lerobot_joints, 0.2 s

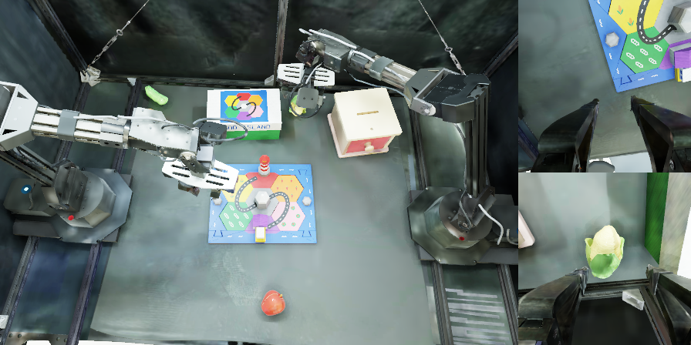R joints -43 33 -19 4 70 -132, 345 -66 78, 0 11 -99, 1 99 11, 59. L joints 2 -5 20 -1 74 -78, 0 148 156, -1 0 -100, -19 -98 0, 31. Camera -271 19 890, 41 1 -91, 5 -100 1
{"right_j1.pos": -42.7, "right_j2.pos": 33.3, "right_j3.pos": -19.2, "right_j4.pos": 4.5, "right_j5.pos": 70.5, "right_j6.pos": -132.2, "right_grip.pos": 99, "left_j1.pos": 2.0, "left_j2.pos": -5.1, "left_j3.pos": 20.2, "left_j4.pos": -1.2, "left_j5.pos": 74.1, "left_j6.pos": -77.8, "left_grip.pos": 52}

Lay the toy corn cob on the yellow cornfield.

{"right_j1.pos": -43.6, "right_j2.pos": 33.4, "right_j3.pos": -16.8, "right_j4.pos": 5.0, "right_j5.pos": 67.9, "right_j6.pos": -134.4, "right_grip.pos": 100, "left_j1.pos": 2.0, "left_j2.pos": -5.1, "left_j3.pos": 20.2, "left_j4.pos": -1.2, "left_j5.pos": 74.1, "left_j6.pos": -77.8, "left_grip.pos": 54}
